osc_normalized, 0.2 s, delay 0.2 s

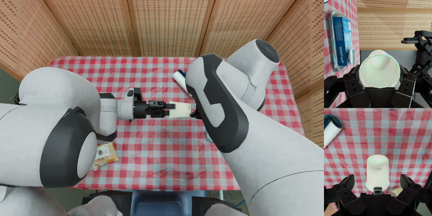R 421 -100 255, -1 37 -93, -100 -4 -1, 85. L 418 -29 191, 5 -100 0, 0 0 100, 65. Camera 150 -10 878, 37 3 -93, 6 -100 -1

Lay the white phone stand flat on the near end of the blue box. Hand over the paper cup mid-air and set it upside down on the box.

[-0.001, -0.008, -0.003, 0.000, 0.000, 0.000, -0.99, 0.000, 0.000, 0.000, 0.000, 0.000, 0.000, -0.53]
